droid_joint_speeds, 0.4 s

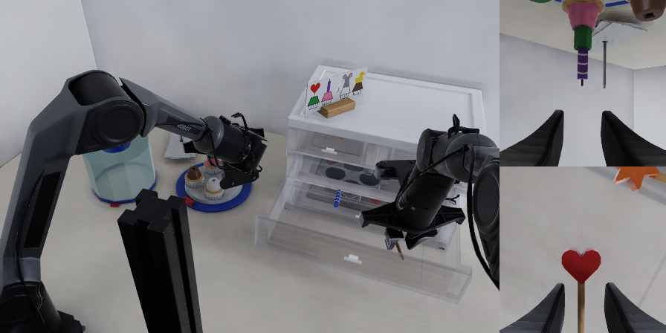R joints 7 104 -67 3 48 -12, 354 -196 101, 15 7 -99, 41 -91 0, 28. L joints -38 122 -75 78 63 55, 464 208 146, 67 60 -44, -67 75 0, 26. Camera -199 -140 657, 72 30 -62, 38 -93 0

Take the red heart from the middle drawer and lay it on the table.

[-0.01, 0.00, -0.01, 0.00, 0.02, -0.01, 0.73, 0.00, 0.00, 0.00, 0.00, 0.00, 0.00, 0.72]
